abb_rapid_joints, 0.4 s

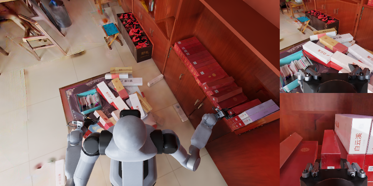R joints -77 57 71 89 44 -19 34, 299 -869 165, 31 -92 -24, -94 -33 2, 47. L joints 121 -70 -70 -136 -28 30 28, 298 322 130, 78 -24 -58, -28 -96 2, 90. Camera -168 -24 1360, 48 -3 -88, -2 -100 2
T_ROB_R: MoveAbsJ [-77.3,57.5,71.3,89.1,43.9,-18.6,34.3], vmax, fine, tool0;
T_ROB_R: g_MoveTo 46.9;
T_ROB_L: MoveAbsJ [121.0,-69.5,-70.4,-136.3,-27.7,29.9,28.2], vmax, fine, tool0;
T_ROB_L: g_MoveTo 89.8;

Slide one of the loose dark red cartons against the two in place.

T_ROB_R: MoveAbsJ [-74.9,56.3,69.5,85.6,42.5,-17.0,35.0], vmax, fine, tool0;
T_ROB_R: g_MoveTo 31.5;
